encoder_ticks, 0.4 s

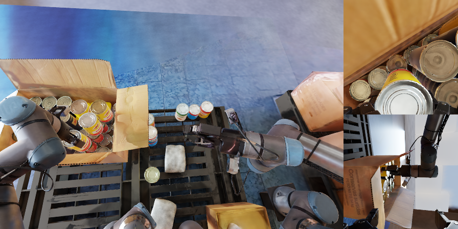R joints 125 -88 116 -195 -57 84, 338 119 618, 38 91 -19, 8 18 98, 88. L joints -60 -82 -110 -78 90 69, 434 545 410, 1 0 -100, 62 78 0, 73. Camera 208 215 1102, 38 -13 -92, -17 -98 7
3467,1044,3370,-172,1397,3002,88,1366,1116,801,1156,3075,2835,73

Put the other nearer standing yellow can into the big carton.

3467,1044,3370,-171,1397,3002,88,1370,1128,857,1092,3070,2826,88
